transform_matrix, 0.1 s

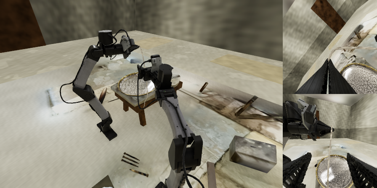R 213 113 545, 26 94 20, 96 -27 1, 90. L 255 233 611, 96 -29 -1, -19 -61 -77, 3. Camera -287 -409 847, 55 62 -56, 74 -67 0
right matrix: -0.061 0.964 0.260 0.213 -0.195 -0.267 0.944 0.113 0.979 0.007 0.204 0.545; gripper: 0.090
left matrix: -0.216 -0.195 0.957 0.255 -0.740 -0.606 -0.291 0.233 0.637 -0.771 -0.013 0.611; gripper: 0.003

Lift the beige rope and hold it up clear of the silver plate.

right matrix: -0.067 0.962 0.266 0.214 -0.223 -0.274 0.935 0.113 0.972 0.003 0.233 0.553; gripper: 0.089
left matrix: -0.221 -0.195 0.956 0.253 -0.737 -0.608 -0.295 0.232 0.639 -0.769 -0.009 0.612; gripper: 0.000
